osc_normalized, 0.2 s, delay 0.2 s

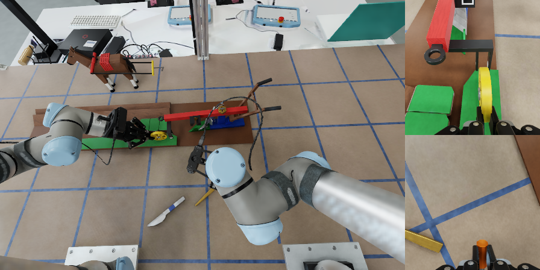R 358 -48 64, 19 -2 -98, 91 -38 18, 12. L 504 221 65, 5 -71 -71, -100 -7 0, 10. Camera 219 -14 696, 41 3 -91, -2 -100 -5

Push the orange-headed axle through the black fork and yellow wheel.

[0.022, 0.071, 0.001, 0.028, -0.116, 0.204, 0.99, 0.000, 0.000, 0.000, 0.000, 0.000, 0.000, 1.00]
